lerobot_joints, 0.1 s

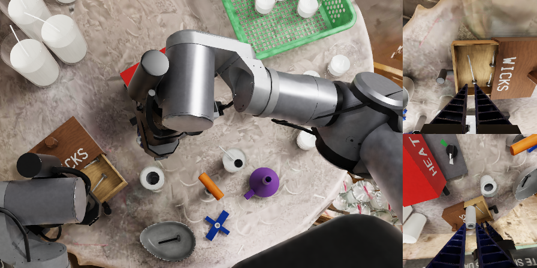R joints -62 -19 39 -91 -56 94 73, 376 61 197, 5 27 -96, -99 16 -1, 18. L joints -20 21 -7 -109 24 107 -39, 348 214 86, 11 -1 -99, 95 30 10, 14. Camera 184 30 1044, 18 -8 -98, -41 -91 0
{"right_j1.pos": -61.8, "right_j2.pos": -19.0, "right_j3.pos": 38.6, "right_j4.pos": -91.4, "right_j5.pos": -55.8, "right_j6.pos": 93.6, "right_j7.pos": 73.0, "right_grip.pos": 17, "left_j1.pos": -20.0, "left_j2.pos": 21.2, "left_j3.pos": -6.8, "left_j4.pos": -109.0, "left_j5.pos": 24.4, "left_j6.pos": 106.9, "left_j7.pos": -38.8, "left_grip.pos": 13}

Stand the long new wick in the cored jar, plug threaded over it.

{"right_j1.pos": -61.8, "right_j2.pos": -19.0, "right_j3.pos": 38.6, "right_j4.pos": -91.4, "right_j5.pos": -55.8, "right_j6.pos": 93.6, "right_j7.pos": 73.0, "right_grip.pos": 0, "left_j1.pos": -22.8, "left_j2.pos": 19.3, "left_j3.pos": -2.5, "left_j4.pos": -101.3, "left_j5.pos": 25.0, "left_j6.pos": 108.1, "left_j7.pos": -43.7, "left_grip.pos": 14}
